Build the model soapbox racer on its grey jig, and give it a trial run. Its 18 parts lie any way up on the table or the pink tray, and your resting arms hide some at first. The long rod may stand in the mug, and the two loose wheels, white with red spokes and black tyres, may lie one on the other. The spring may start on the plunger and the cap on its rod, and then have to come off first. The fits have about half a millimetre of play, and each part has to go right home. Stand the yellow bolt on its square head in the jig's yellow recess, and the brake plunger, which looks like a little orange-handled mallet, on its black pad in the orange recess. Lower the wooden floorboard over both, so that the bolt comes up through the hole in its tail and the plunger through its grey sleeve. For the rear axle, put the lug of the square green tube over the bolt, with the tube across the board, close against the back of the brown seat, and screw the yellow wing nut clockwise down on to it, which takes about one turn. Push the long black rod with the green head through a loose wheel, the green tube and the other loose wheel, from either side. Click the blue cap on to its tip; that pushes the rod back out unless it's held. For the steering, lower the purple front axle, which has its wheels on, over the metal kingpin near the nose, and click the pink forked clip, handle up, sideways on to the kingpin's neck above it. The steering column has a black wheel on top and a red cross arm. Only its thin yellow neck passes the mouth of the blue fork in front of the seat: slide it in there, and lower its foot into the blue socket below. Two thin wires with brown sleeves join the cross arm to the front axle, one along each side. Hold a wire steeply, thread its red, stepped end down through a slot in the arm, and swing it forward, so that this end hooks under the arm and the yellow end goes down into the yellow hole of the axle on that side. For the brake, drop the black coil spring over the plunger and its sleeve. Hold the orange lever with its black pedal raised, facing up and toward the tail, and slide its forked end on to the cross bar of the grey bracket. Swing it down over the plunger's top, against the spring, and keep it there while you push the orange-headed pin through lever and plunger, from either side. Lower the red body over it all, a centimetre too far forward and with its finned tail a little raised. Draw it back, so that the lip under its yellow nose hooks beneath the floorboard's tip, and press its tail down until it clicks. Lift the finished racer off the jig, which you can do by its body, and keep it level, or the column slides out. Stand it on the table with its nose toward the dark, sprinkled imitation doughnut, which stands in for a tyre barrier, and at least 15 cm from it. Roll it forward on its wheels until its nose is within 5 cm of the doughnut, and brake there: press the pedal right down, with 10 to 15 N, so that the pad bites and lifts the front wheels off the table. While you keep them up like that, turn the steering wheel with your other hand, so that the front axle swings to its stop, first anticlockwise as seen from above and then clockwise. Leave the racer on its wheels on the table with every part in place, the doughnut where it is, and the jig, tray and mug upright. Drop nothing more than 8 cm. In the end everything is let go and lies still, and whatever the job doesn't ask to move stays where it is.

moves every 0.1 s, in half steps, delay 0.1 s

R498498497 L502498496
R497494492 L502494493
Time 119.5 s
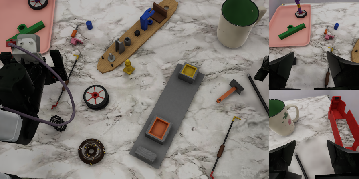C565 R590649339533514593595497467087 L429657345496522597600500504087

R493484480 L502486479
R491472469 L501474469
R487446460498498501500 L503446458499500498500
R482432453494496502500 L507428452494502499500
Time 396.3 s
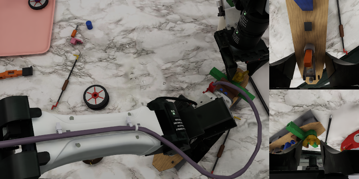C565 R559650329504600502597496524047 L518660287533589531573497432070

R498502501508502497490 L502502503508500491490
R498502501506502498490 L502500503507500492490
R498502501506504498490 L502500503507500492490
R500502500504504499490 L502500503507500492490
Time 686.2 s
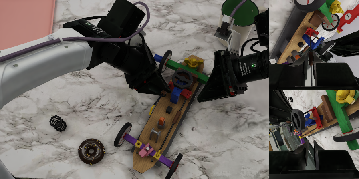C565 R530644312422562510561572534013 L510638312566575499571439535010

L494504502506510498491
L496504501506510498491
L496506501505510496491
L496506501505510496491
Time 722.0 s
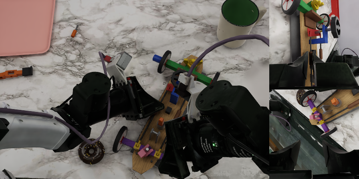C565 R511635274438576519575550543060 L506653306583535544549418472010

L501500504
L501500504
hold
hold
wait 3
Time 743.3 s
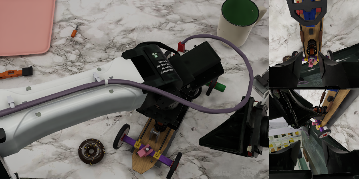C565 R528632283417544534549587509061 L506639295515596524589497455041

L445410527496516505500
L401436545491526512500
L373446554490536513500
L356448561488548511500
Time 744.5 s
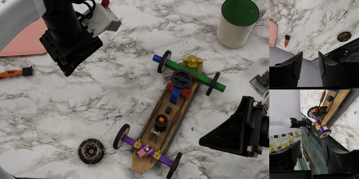C565 R528632283417544534549587509061 L446625326497600505562506422041

L353488578484568515500
L361502572486564515500
L372514566486560515500
L406548551488550511500
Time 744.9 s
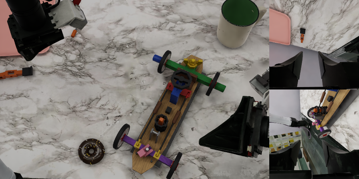C565 R528632283417544534549587509061 L422625338490600498541502409041

L432574546493542508500
L465604537500530503500
L483626528503522500500
L497616530506514498500
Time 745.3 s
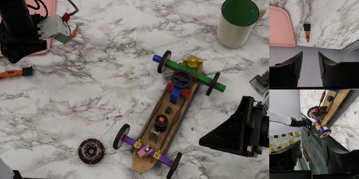C565 R528632283417544534549587509061 L411637342485599492526497404041

L501598534510510497500
L503562538514506495500
L504540532512506496500
L504518525509506496500
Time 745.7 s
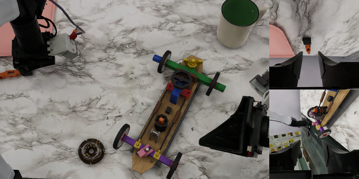C565 R528632283417544534549587509061 L410651343484598493523497403041

L504510519506506495500
L501506512502504496500
L502506509
L502506506
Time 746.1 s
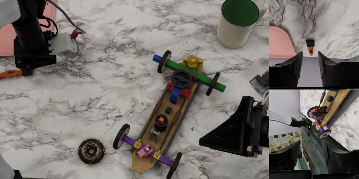C565 R528632283417544534549587509061 L411653345484599496523500403041

L502504506
L502502506
L502500506
L504500505
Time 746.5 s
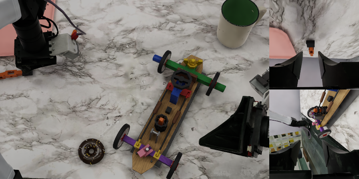C565 R528632283417544534549587509061 L411653345484599496521499402041

L502500503
L502498503
L502498503
hold
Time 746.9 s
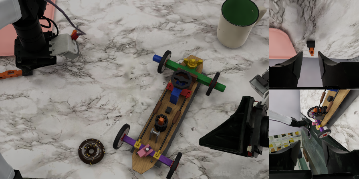C565 R528632283417544534549587509061 L411653346484599496520499402041

hold
hold
hold
L500498503
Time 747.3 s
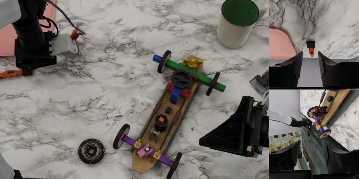C565 R528632283417544534549587509061 L411654346485599496521499402041

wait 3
L497504500
L494512499
L489524498
L486534495
L487536492
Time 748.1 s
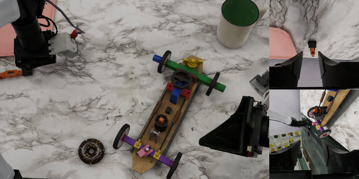C565 R528632283417544534549587509061 L410654347485599497521501402041

L489538486
L492536486
L492534486
L492532486
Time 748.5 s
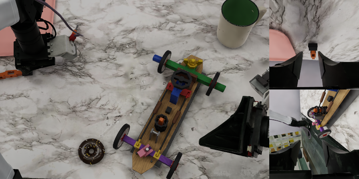C565 R528632283417544534549587509061 L408658347485599497522501402041

L491530484
L492530483
L495526484
L495524484
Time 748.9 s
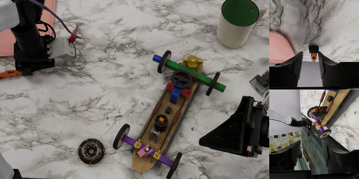C565 R528632283417544534549587509061 L407660347485599498522501402041

L498520484
L498518481
L498516481
L498516481
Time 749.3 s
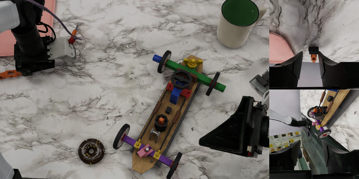C565 R528632283417544534549587509061 L407661347485599498521501402041

L498516481
L498516481
L499512486
L500506493
hold
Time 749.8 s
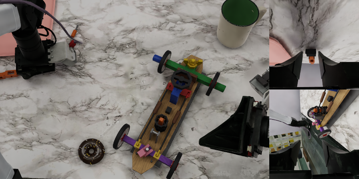C565 R528632283417544534549587509061 L407663345485599497521500402041

L499500498500500500473
L499500498500500500473
L499500498500500500480
L499498498500500500489
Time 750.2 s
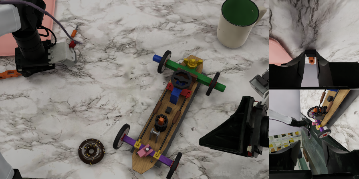C565 R528632283417544534549587509061 L407663345485599497521500402026

L499500498500500500489
L500498500500500500489
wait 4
L499492498
L499484498
L503466498
L507450500
L517424500503498498490
L526398505508496497490
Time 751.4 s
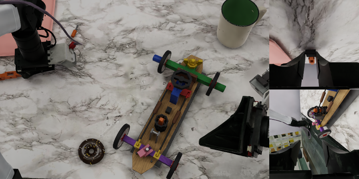C565 R528632283417544534549587509061 L407662344485599494521497402026

L544370509514494492490
L560354507518490487490
L583340500518486481490
L593332490516484478490
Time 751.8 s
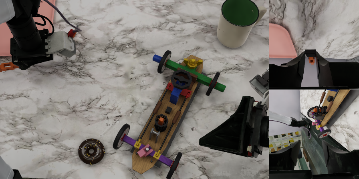C565 R528632283417544534549587509061 L411649345489599498522501402026

L601324481516480475490
L605322473515478474490
L612336456519474468490
L618354441519470463490
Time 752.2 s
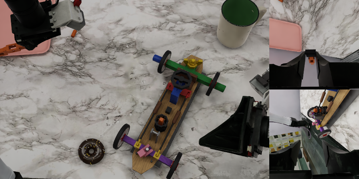C565 R528632283417544534549587509061 L425628347499600508528508404026

L629390415525464454490
L640412407532458443490
L650438397541452434490
L659454402547448427490
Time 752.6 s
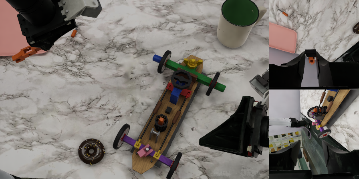C565 R528632283417544534549587509061 L441616333514597518541510409026

L667460416552444420490
L674460431556442415490
L675454446556438415490
L675448453553436415490
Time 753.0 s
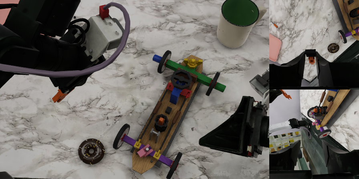C565 R528632283417544534549587509061 L463619310535585539558512419026

L670442467550436417490
L662440473547434419490
L640440487539438425490
L622444493534444432490
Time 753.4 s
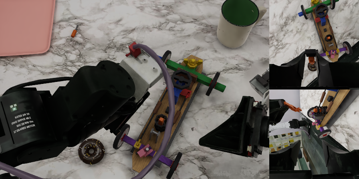C565 R528632283417544534549587509061 L488621296548565559572510432026

L589460505526452445490
L564472509522460453490
L540482513517470462490
L527492512513478468490
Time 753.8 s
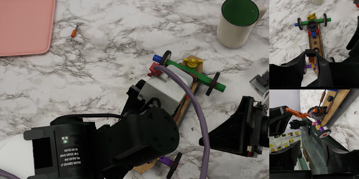C565 R528632283417544534549587509061 L502623293546550573583504444026

L520488513509484473490
L520484510509488476490
L518484507506490481490
L515484504505492484490
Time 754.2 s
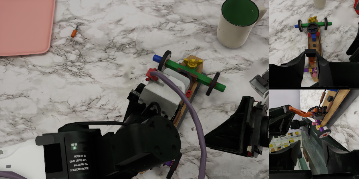C565 R528632283417544534549587509061 L504625294546545577586501449026

L514484502504492485490
L511482502504492485490
L511482502504494485490
L513482500505494486490
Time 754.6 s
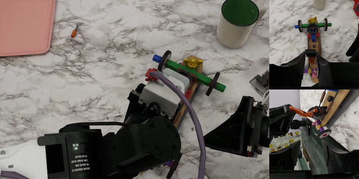C565 R528632283417544534549587509061 L504626295545544577586499449026

L511482502503494488490
L510484503503496490490
L505488504502496493490
L502490503
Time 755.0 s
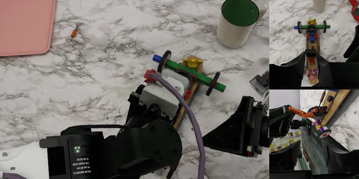C565 R528632283417544534549587509061 L505625294546542579587496451026

L501492502
L503496500
L502498499
hold
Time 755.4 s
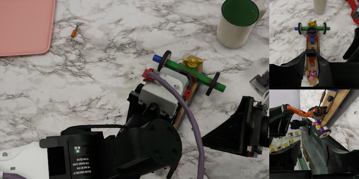C565 R528632283417544534549587509061 L506624295545540579588495452026

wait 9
L502500499
L500502497
hold
L500504497
L499506498
L499508498
L499508498
L499508498
L497508500
L497508500
L498508501
L498508501
L498508501
L496508501
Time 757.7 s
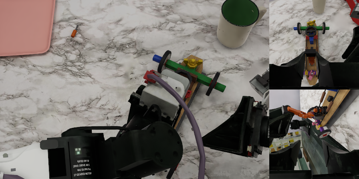C565 R528632283417544534549587509061 L506624294546540579587495451026

L496508501
L496508501
L496508501
L496504501
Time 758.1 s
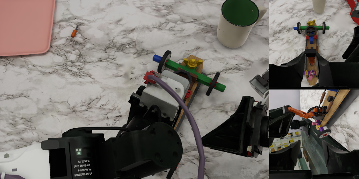C565 R528632283417544534549587509061 L506625294546540579587495451026

hold
hold
hold
hold
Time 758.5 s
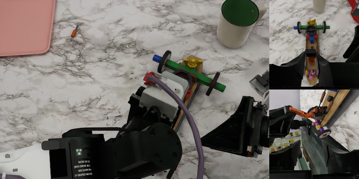C565 R528632283417544534549587509061 L506626294546541579587496452026

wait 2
L500500500
L498500501
L497502500
L497504500
hold
L499500498
L499500498
hold
